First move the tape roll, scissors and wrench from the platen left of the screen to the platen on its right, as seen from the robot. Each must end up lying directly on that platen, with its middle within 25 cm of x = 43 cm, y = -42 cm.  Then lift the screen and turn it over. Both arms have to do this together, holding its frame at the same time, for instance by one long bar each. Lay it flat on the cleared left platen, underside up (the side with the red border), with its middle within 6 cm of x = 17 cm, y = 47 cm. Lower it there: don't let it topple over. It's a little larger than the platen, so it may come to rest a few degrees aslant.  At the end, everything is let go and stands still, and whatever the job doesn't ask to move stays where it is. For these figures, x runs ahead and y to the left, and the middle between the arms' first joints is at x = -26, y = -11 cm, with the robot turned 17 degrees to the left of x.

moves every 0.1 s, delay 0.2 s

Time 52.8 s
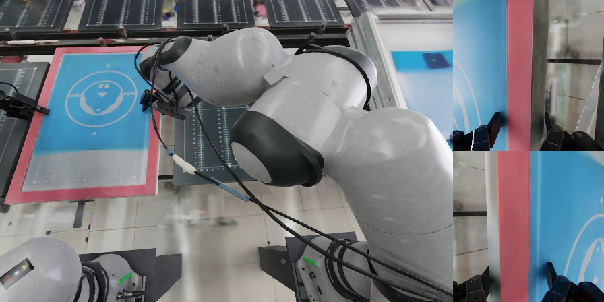C567 R434675367434575494426434493065e530559289 L338675361567574504426567495056e366572279

hold
hold
hold
R500501500500500500514 L500501500500500500516
R500502499500500500507 L500501500500499500516
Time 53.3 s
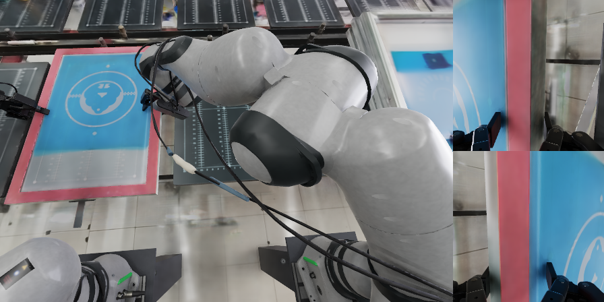C567 R434675367434575495426434494064e530559289 L338675360567574504426567495055e366572279

R500503499500500500507 L500502501500499500515
R499505496 L501502503500498499506
R502500496 L497500502
R505497496 L493496502
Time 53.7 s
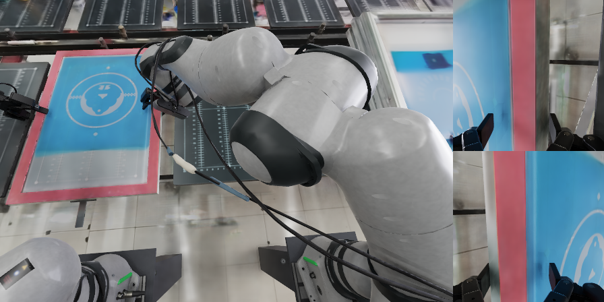C567 R434675368434575496425434494071e530558289 L338675360567575504426567495071e366572278

R512489496e502486494 L487487501
R517485496e504481492 L484483500
R518478495 L484478500
R516475494 L486474501
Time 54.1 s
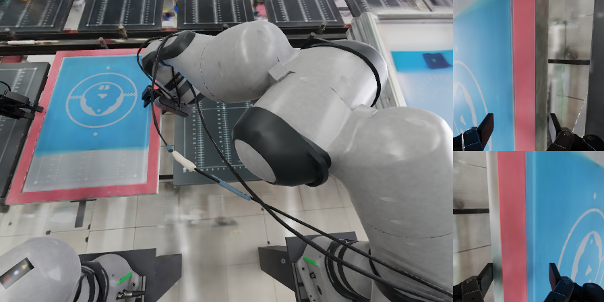C567 R438669369433575496426433494071e532554287 L333670360567574504426567495071e365573278

R511477494 L490476502
R508482494 L493479502
R504495495 L497492501
R502503494
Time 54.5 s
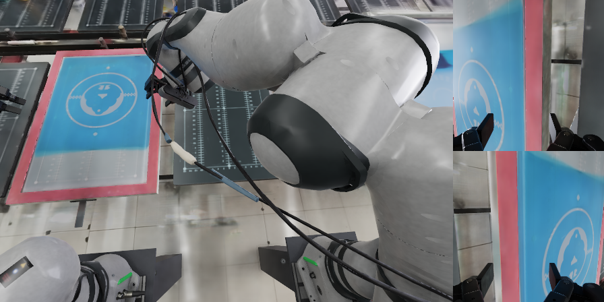C567 R443658369433574496426433494071e535546284 L328659359567574504426567495071e364574277

R500506495 L501504501
R500506495 L500503502
R500505496 L500502503
R500505496 L500501502
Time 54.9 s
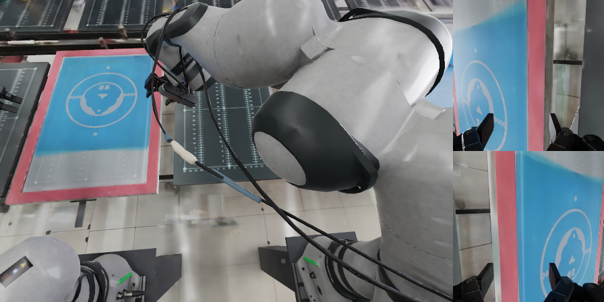C567 R443657369433574496426433494071e535544284 L328659359567574504426567494071e364574277

R500503497 L500501502
hold
hold
hold
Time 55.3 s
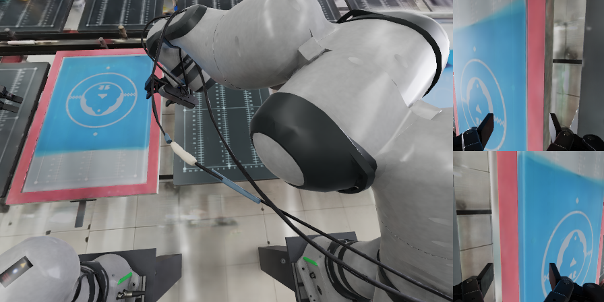C567 R443658368434575495426433494071e535545284 L328659360567574504426567494071e364575277

hold
hold
hold
hold
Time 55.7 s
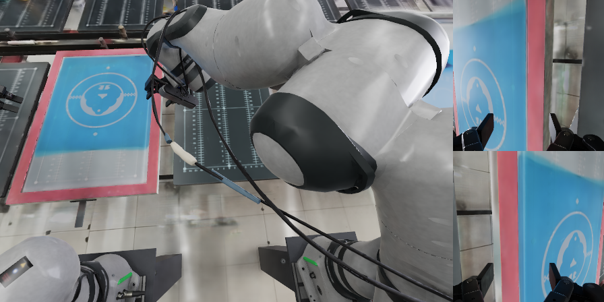C567 R443659368434575495426434494071e535545284 L328659360567574504426567494071e364575277

hold
hold
hold
hold
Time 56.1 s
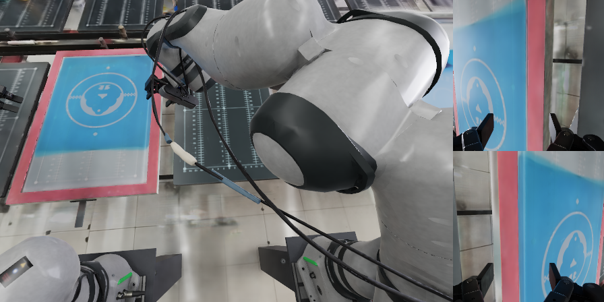C567 R443659368434575495426434494071e535545284 L328659360567574504426567494071e364575277

hold
hold
hold
hold
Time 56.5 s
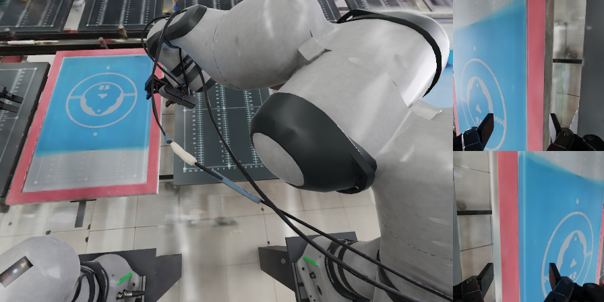C567 R443659367434575495426434494071e535545284 L328659360567574504426567494071e364575277

done
